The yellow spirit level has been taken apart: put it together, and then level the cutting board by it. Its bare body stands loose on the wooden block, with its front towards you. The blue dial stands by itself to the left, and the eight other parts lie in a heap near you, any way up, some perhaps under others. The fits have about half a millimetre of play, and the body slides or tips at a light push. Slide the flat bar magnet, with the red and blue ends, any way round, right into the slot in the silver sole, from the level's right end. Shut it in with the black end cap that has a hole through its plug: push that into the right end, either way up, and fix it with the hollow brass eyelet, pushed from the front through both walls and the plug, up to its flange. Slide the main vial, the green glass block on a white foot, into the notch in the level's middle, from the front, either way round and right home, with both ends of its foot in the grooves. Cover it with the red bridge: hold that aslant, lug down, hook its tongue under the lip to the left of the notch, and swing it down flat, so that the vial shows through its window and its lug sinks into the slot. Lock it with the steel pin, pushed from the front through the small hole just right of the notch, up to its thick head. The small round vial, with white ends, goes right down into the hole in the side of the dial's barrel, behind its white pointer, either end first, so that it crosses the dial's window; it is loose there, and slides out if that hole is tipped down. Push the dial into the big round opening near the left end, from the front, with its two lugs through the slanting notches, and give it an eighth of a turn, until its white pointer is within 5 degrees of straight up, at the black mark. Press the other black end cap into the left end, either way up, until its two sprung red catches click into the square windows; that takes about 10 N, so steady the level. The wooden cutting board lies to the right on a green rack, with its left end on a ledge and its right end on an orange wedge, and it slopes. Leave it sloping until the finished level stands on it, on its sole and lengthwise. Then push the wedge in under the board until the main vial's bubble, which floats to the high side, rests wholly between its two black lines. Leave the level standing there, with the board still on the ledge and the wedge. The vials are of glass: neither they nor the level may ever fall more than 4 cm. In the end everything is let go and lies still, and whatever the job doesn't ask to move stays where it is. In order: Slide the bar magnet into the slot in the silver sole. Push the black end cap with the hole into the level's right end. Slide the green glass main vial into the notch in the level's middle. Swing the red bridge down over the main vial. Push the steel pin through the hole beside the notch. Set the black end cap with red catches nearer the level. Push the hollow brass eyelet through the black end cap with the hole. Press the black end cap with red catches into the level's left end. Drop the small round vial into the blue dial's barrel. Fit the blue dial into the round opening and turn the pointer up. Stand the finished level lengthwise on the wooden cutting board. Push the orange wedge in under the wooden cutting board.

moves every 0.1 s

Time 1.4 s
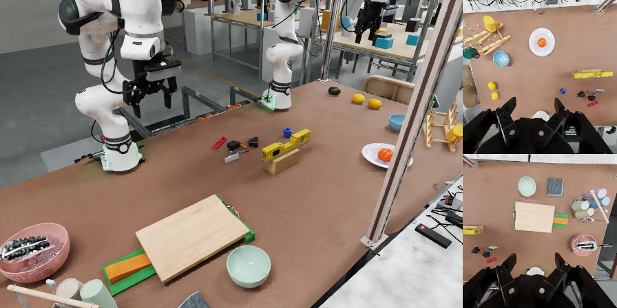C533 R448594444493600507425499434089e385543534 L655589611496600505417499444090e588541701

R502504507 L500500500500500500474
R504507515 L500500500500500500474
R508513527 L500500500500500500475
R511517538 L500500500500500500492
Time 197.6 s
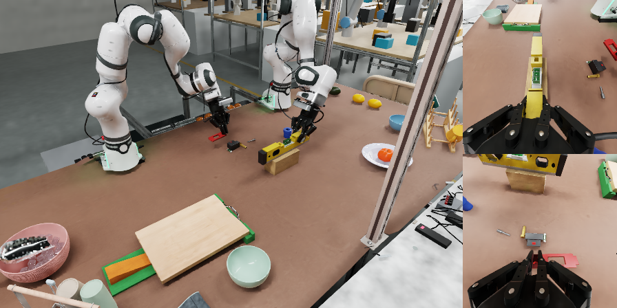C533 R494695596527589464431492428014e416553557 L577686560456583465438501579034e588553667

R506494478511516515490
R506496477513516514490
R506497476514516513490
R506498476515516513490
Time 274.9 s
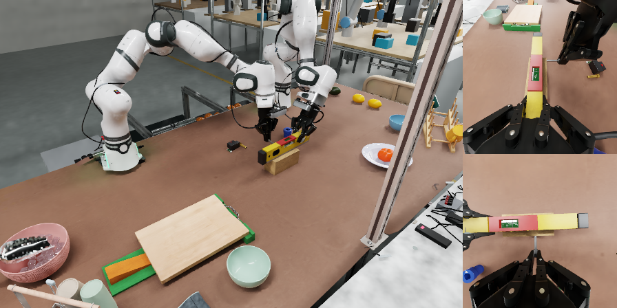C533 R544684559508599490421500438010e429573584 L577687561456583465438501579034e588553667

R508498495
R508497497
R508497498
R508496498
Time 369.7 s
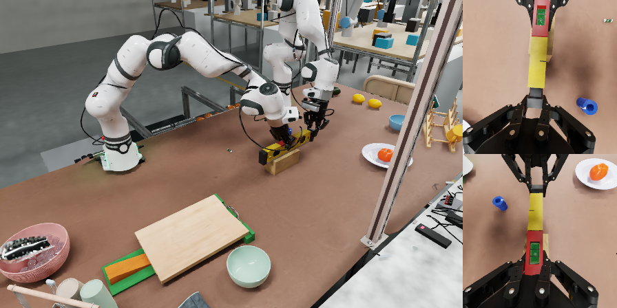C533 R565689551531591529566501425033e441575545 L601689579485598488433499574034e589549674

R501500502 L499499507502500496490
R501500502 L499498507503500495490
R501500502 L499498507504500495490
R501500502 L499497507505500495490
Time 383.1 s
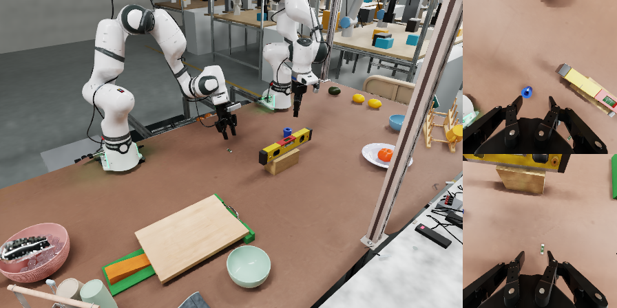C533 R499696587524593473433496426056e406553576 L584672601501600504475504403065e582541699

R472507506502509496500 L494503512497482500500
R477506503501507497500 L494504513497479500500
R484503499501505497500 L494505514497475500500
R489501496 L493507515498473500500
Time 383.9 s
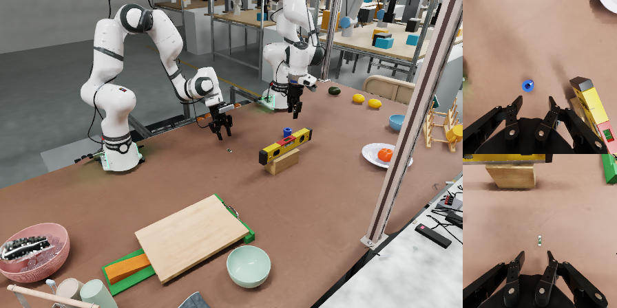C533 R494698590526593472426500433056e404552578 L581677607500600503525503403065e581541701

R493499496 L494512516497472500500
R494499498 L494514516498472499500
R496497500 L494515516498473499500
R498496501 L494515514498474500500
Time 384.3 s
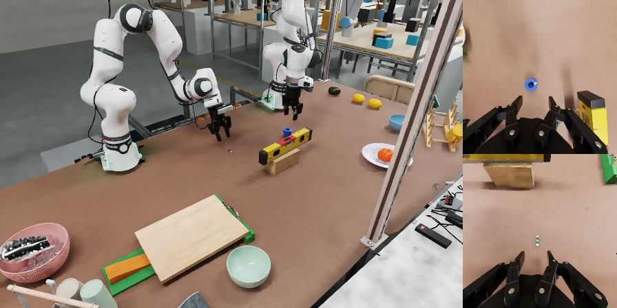C533 R493699589526592472426500432056e404552578 L579681610500600502549502413065e581541701

R499496501 L495512511498481500500
R499497500 L496511510498484500500
R499498499 L497510508498486500500
L497510507498486500500
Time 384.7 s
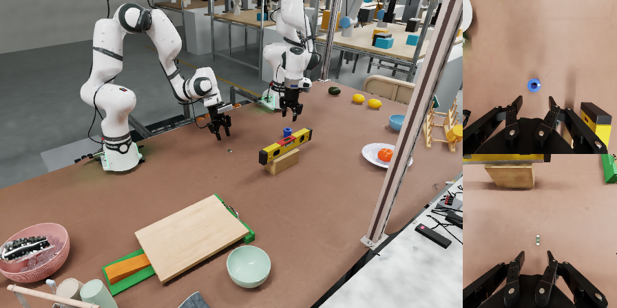C533 R492698589526593473426501432056e403552577 L578685613500600501566501425065e580541701

L497510507499487500500
L497508505499491500500
L496508504499491500500
L496509504499491500500
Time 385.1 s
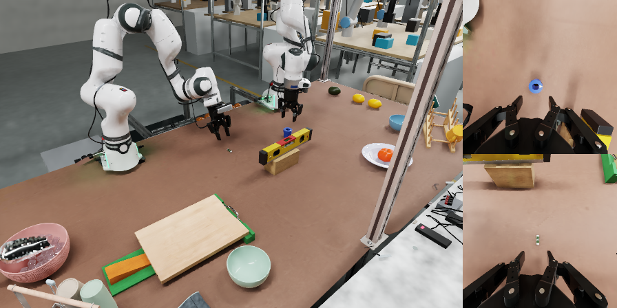C533 R492698589526593473426501432056e403551577 L578686614500600500573500432065e580541701

L496510504499491500500
L497509504499494500500
L498507502500497501500
L498506501
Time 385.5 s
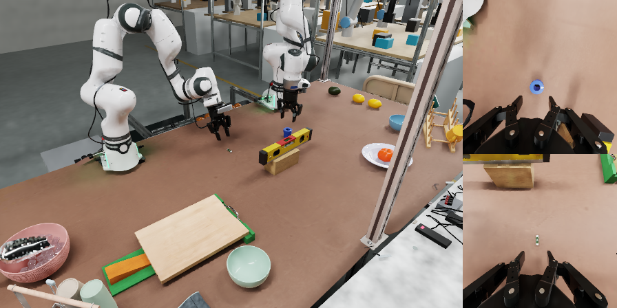C533 R492698589526593473426500432056e403551577 L577687615500600500577500436065e579541701

L498505500
L498505500
L498505500
L499504500
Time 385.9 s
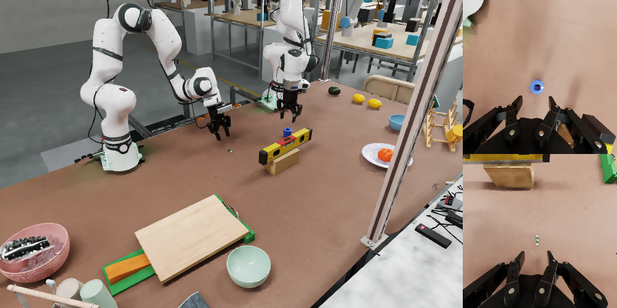C533 R492698589525593472426500432056e403551577 L577688615500600500578500437065e580541700

L499503500
hold
hold
hold
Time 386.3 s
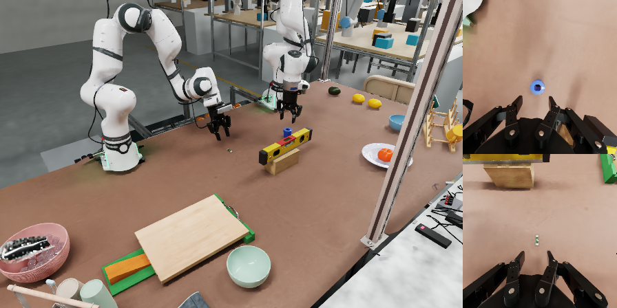C533 R492698589526593472426500432056e403551577 L577689615500600500578501437065e580541699

hold
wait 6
R502504498500499501471 L501502501
R503507496500499501471 L502506502
R507514492500499500472 L504515505
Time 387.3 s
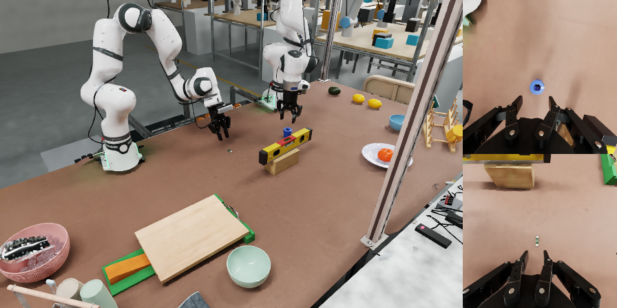C533 R493698588525593472427499432033e404552577 L577689615500600500577500437065e580541699

R510520490500499500488 L505524508
R510520493 L504522508
R510523494 L503525507
R510523496 L502523505
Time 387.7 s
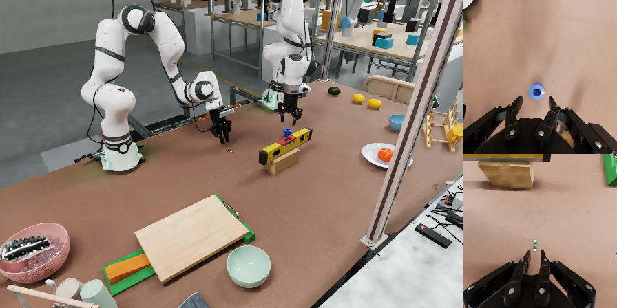C533 R494701585525593472428499431027e406553578 L578694617499600500578500437065e580542696

R509522498 L502521503
R509520499 L502520503
R508518500 L502518502
R507517501 L501516502
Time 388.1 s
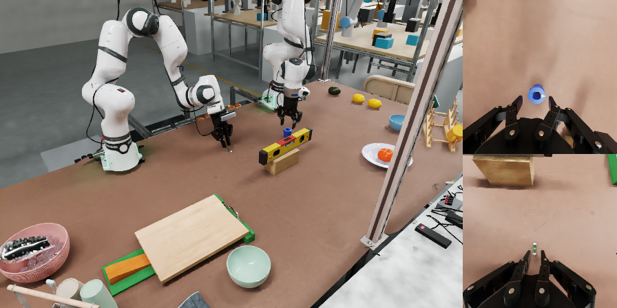C533 R496706583525592471428498430027e409556581 L578699617499600500578501438065e581543690

R505515502 L501514502
R505514502 L502513502
R505514501 L502513501
R505513501 L502511501
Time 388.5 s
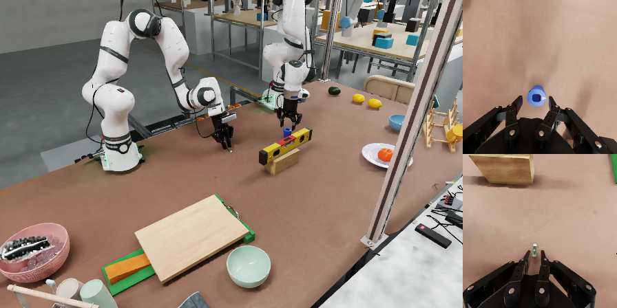C533 R497708582525592471428498430027e411558583 L578702617498600500578501437065e582544687

R504512502 L502510501
R503510502 L502507501
R503508503 L502506500
R502507503 L502504500
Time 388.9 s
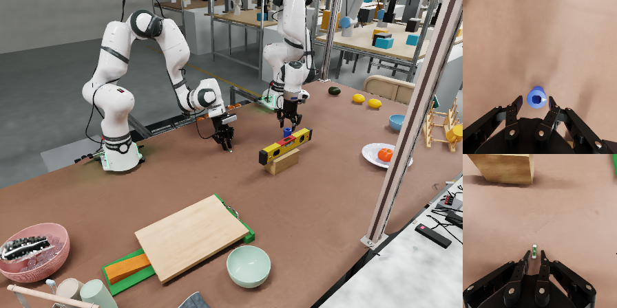C533 R497709582525592471428498430027e412559583 L578703618498600500578501437065e582544686

R502506503 L502504500
R502506503 L501504500
R502506502 L501503499
R501505501 L500502499
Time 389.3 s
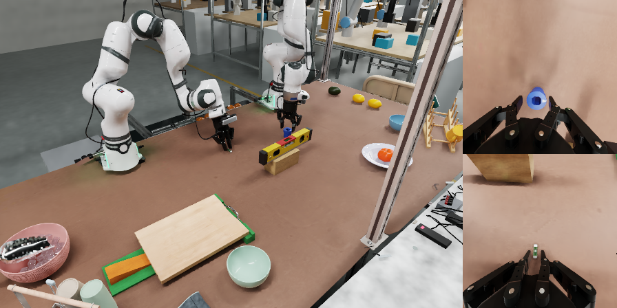C533 R497711582525593472428499431027e412560584 L578704618499600500577501436065e582544685

R501503501
hold
hold
hold
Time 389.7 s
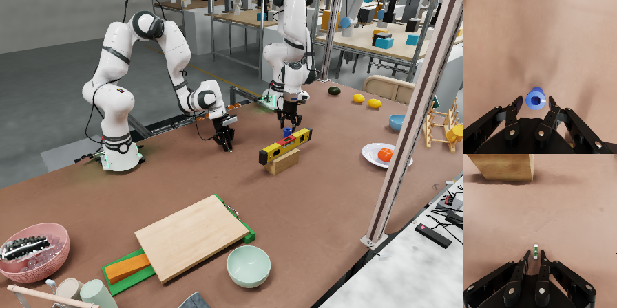C533 R498711583526593472428500431027e413561585 L579704617500600500577500437065e582545684

hold
hold
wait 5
R499499500500500500473 L500500501500500499460
R499499500500500500473 L500500501500500499460
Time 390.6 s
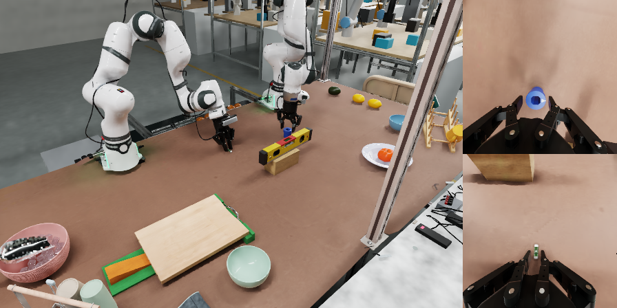C533 R498711583526593473428500431018e413561585 L578704617500600500577500437056e582545684

R499499500500500500473 L500500501500499500460
R499499500500500500489 L500500501500500500460
R499499500500500500490 L500500501500500500460
R499499500500500500490 L500500501500500500460
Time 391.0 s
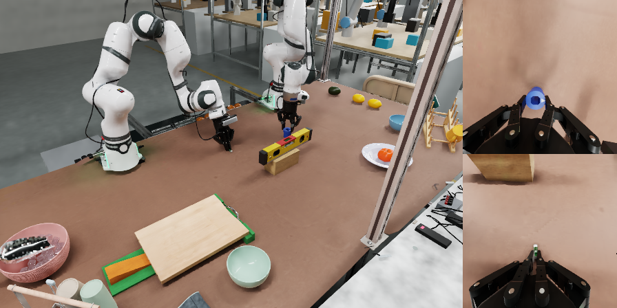C533 R498711583526593473428500431010e413560585 L578704617500600500577500437048e582544684

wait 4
R499497500 L500498501
R499495500 L500496501
R499487500 L500488501
R499480499 L500481501
R498471498 L500470501
R497464498 L500460500
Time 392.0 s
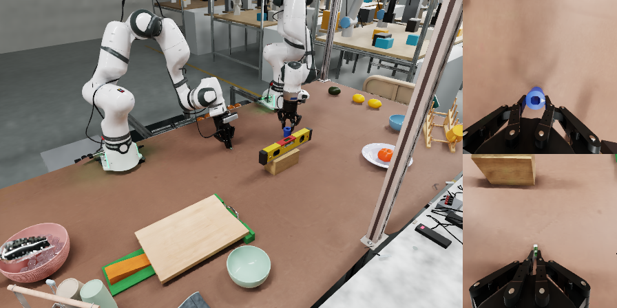C533 R499707583526593473427500431010e411558583 L579702618501600501578500437048e582544686

R495466497 L499458500
R494471497 L499461500
R493482496 L498471502
R494490495 L498480503
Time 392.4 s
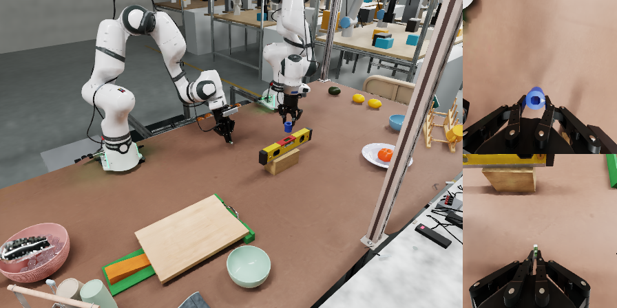C533 R498699584525593474427501432010e407554578 L579694616501600500579499438048e581542695

R496496495 L498488504
R498498495 L498491505
R499498495 L498492505
R500498496 L498492505
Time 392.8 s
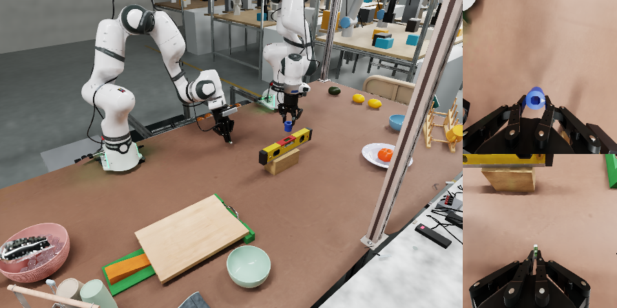C533 R498699583525593473427500431010e406553577 L579693617501600500578500438048e580542696

R500498497 L499492504
R499498498 L499493503
R499498499 L499495503
L500497502
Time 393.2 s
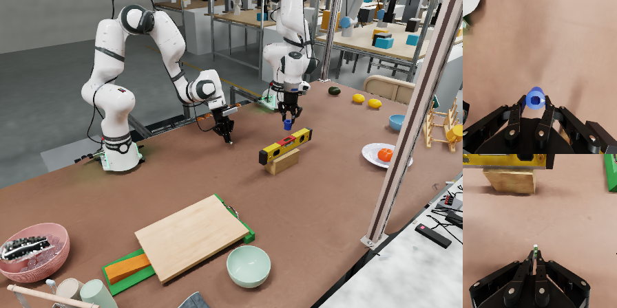C533 R498699582526593472428499430010e406553577 L578691618500600500577500437048e580541699

hold
hold
L501502499
L501502498
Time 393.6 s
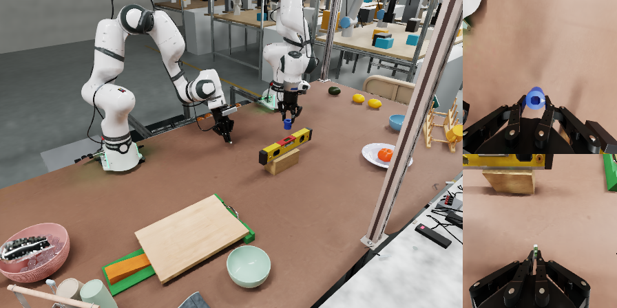C533 R498698583526593473428500431010e406553576 L578691618500600500577500437048e580541700

L501502498
L501502498
L501502498
L501502498
L500502498
L500502498
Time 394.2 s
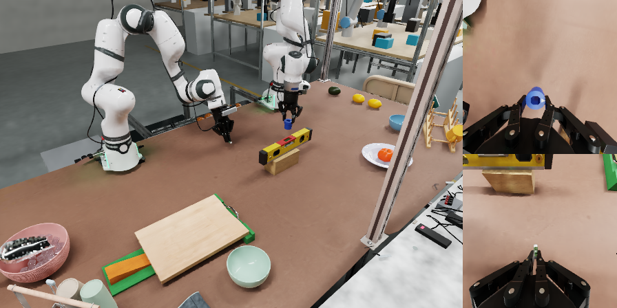C533 R497698583526593473428500431010e406553576 L579691618500600500578499437048e580541700

L499502498
R501499500502500500490 L499502498500514500490
R502497499503501501490 L500502498500528500490
R503494498505502501490 L500502498500547500490
R504493497506503502490 L500502498500559500490
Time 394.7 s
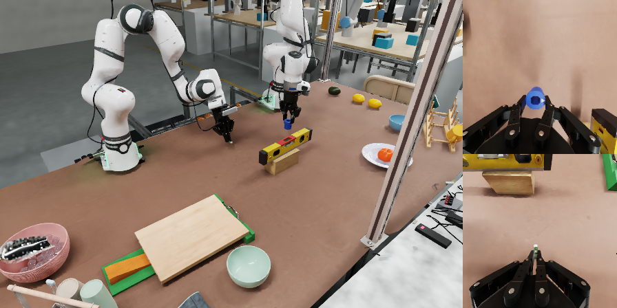C533 R498698582526593473427501432010e406552575 L579691618500600499553499415048e580541700

R504490497509504503490 L500502498500567500490
R504488497511504504490 L499502498500571500490
R504486496513504504490 L499502498500572500490
R504484495513504504490 L498502498500573499490
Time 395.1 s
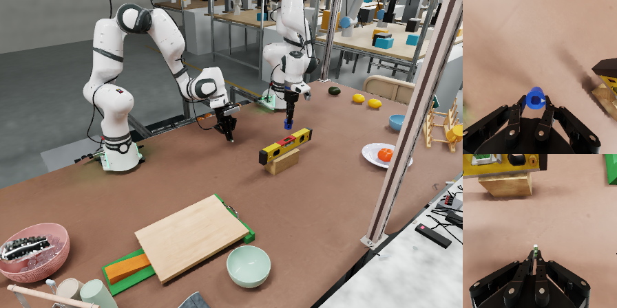C533 R500695581523595479423505436010e406551571 L579691618499600499492499400048e580541700

R504483495514505504490 L499502498500574499490
R504483496514505504490 L499503498500574498490
R504483496514505504490 L500503498500574498490
R504483496514505504490 L501503497500574498490
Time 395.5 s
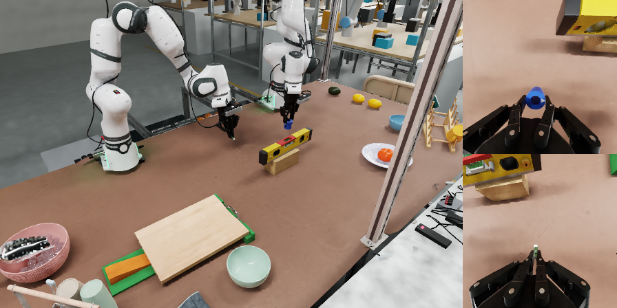C533 R502689578519598492419511443010e404548564 L579691618498600500419498442048e581541700

R505483496515505504490 L501503497500574498490
R507482496515505504490 L501502497500574498490
R509482496514505503490 L501502496500574498490
R511482497514506503490 L500502496499575498490
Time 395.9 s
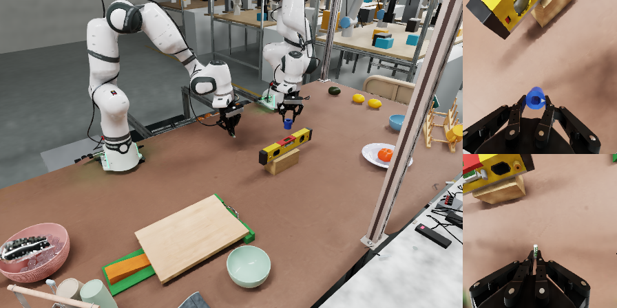C533 R502685576515599503415515450010e402547559 L579691618498600500400498506048e582541700

R511482498514506503490 L501502496499575498490
R512482498514506503490 L501502496499574498490
R513482497514505503490 L501502496499574498490
R514482497514505502490 L501502496499574499490
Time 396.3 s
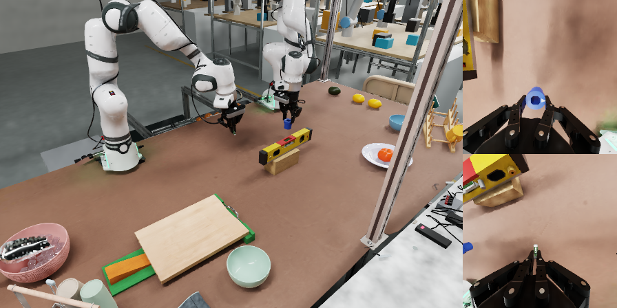C533 R504679574512598514411517458010e401546556 L579691618498600501434498575048e583541700

R514482497515506502490 L500502496499574499490
R514483497515506502490 L500502496498575499490
R515483497515506502490 L500502496498575499490
R516482497514506501490 L500502496498575498490
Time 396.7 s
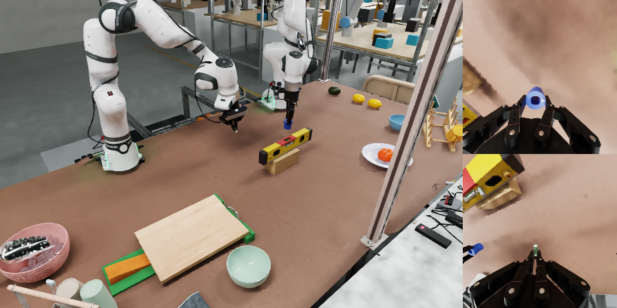C533 R506673572510595528407519468010e400545553 L578691618498600502514499599048e584541700

R516482496514506501490 L500500494498554496490
R516482495515506501490 L500498493497533493490
R516482495515506501490 L498494489495520488490
R517481494515506501490 L496490485493515484490
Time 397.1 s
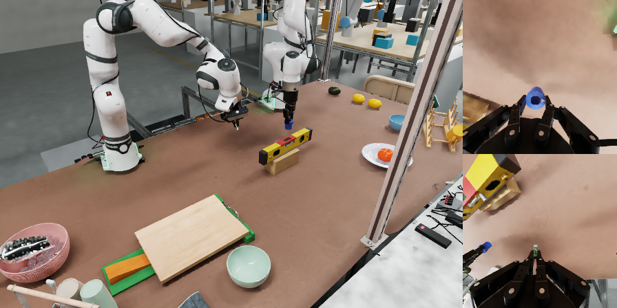C533 R508668570509591540405520477010e400545552 L579691617506600500551497586048e583541700

R518481494514507501490 L494486481492513480490
R519482494514507500490 L493482480490512479490
R519483494514507500490 L495480480490512478490
R519483494515507500490 L498479481490512477490
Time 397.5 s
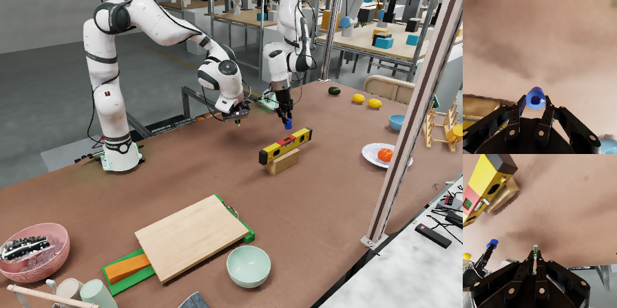C533 R509662568510585551403519487010e400545550 L576687612526596490563492577048e581541700

R520484493515507500490 L499479481491512477490
R521484493514507500490 L498478480491512477490
R522486492514507500490 L495479479493513477490
R523487492513507500490 L493481478494513477490
